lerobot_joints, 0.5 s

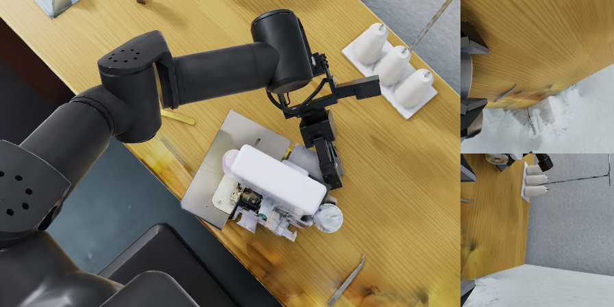R joints 69 -9 -7 -149 -8 2 4, 252 -226 169, 95 15 -28, 16 -99 2, 107. L joints -50 22 -54 -59 43 61 -68, 428 21 50, -31 -86 -41, -49 -22 84, 57. Camera 165 18 1053, 15 16 -98, 74 -67 0
{"right_j1.pos": 68.8, "right_j2.pos": -8.8, "right_j3.pos": -6.6, "right_j4.pos": -149.4, "right_j5.pos": -7.6, "right_j6.pos": 2.2, "right_j7.pos": 4.5, "right_grip.pos": 100, "left_j1.pos": -50.3, "left_j2.pos": 21.7, "left_j3.pos": -54.1, "left_j4.pos": -58.8, "left_j5.pos": 43.3, "left_j6.pos": 60.9, "left_j7.pos": -68.1, "left_grip.pos": 53}

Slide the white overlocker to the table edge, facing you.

{"right_j1.pos": 68.8, "right_j2.pos": -8.8, "right_j3.pos": -6.6, "right_j4.pos": -149.4, "right_j5.pos": -7.6, "right_j6.pos": 2.2, "right_j7.pos": 4.5, "right_grip.pos": 100, "left_j1.pos": -50.7, "left_j2.pos": 21.5, "left_j3.pos": -54.9, "left_j4.pos": -58.9, "left_j5.pos": 44.1, "left_j6.pos": 60.5, "left_j7.pos": -67.8, "left_grip.pos": 14}
